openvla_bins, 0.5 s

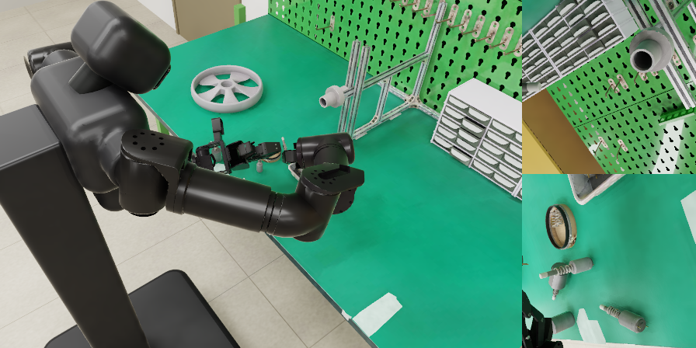R 84 -49 1309, -41 4 91, -90 9 -42, 20. L 47 -79 1329, 97 -25 -7, -13 -22 -97, 29. Camera 1059, 0 -71 -71

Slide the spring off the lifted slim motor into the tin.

128 128 128 128 128 128 0 141 125 127 126 129 128 0
